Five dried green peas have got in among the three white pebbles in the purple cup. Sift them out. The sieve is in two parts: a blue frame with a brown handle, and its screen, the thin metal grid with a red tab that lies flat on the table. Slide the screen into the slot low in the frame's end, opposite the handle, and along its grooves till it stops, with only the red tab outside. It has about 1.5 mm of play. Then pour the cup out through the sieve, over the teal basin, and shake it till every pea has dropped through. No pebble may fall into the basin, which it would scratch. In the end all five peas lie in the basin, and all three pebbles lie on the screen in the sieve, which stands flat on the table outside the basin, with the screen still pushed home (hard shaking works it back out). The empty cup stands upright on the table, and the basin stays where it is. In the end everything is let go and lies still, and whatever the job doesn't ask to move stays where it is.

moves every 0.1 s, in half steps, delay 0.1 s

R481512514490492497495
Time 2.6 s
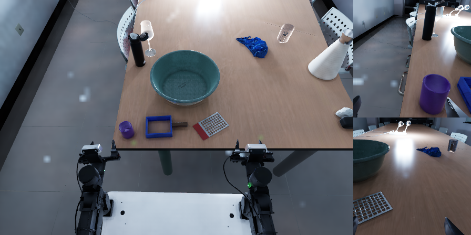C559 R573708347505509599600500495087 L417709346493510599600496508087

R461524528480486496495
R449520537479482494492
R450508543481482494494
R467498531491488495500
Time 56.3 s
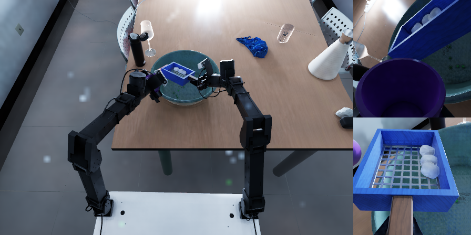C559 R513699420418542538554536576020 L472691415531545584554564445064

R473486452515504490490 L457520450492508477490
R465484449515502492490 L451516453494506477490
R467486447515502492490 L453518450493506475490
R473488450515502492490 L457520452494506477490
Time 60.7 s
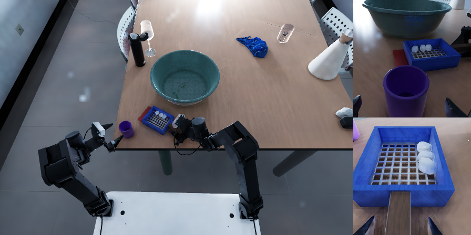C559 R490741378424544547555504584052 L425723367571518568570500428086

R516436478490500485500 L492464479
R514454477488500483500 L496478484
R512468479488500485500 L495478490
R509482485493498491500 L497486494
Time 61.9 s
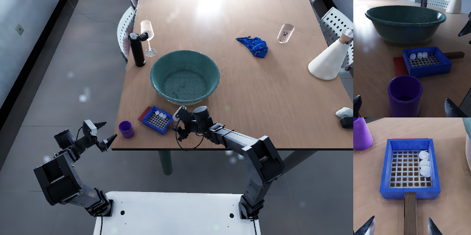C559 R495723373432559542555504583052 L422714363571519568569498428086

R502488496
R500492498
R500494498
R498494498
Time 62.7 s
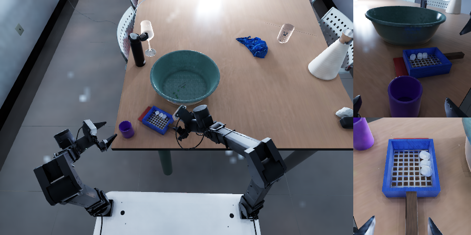C559 R495721372433561542555504583052 L422714363571518568569498428086

hold
hold
hold
hold
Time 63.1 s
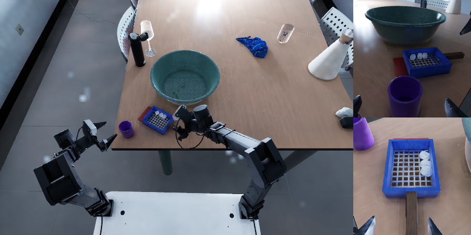C559 R495721372433561542555504583052 L422714363571518568569498428086

hold
hold
hold
hold
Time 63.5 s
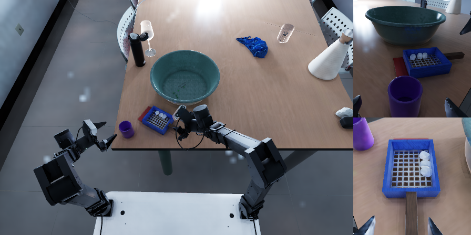C559 R495721372433561542555504583052 L422714363571518568569498428086

hold
hold
hold
hold
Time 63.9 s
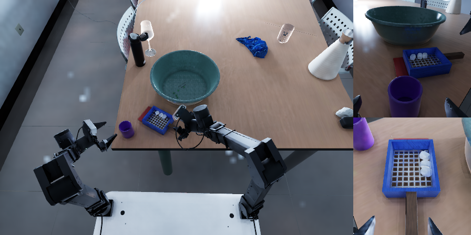C559 R495721372433561542555504583052 L422714363571518568569498428086

done
